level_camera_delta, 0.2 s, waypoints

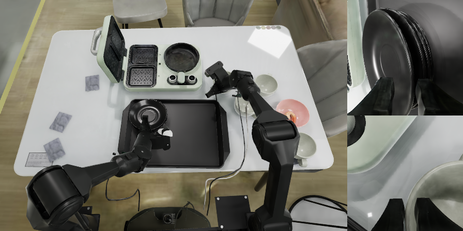R 173 802 532, -22 87 44, 80 -10 59, 9. L -110 783 325, 0 68 73, -1 73 -68, 20. Camera 856, -1 90 44, 100 1 0

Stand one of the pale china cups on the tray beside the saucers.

R500497500500500500491 L492468477498496497500
